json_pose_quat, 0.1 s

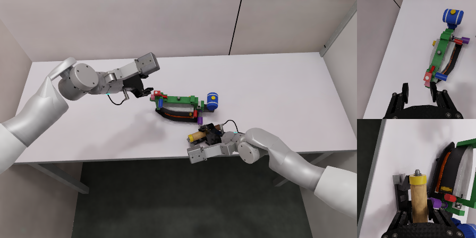R 517 -87 54, 50 48 -72, 69 28 67, 25. L 617 101 231, 51 -50 -70, -86 -36 -37, 39. Camera 147 -7 867, 47 1 -88, 0 -100 -1
{"right": {"position": [0.517, -0.087, 0.054], "rotation": [0.096, 0.477, 0.795, 0.362], "gripper": 0.025}, "left": {"position": [0.617, 0.101, 0.231], "rotation": [0.045, 0.730, -0.563, 0.384], "gripper": 0.039}}

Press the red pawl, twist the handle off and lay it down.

{"right": {"gripper": 0.000}, "left": {"position": [0.617, 0.100, 0.231], "gripper": 0.040}}
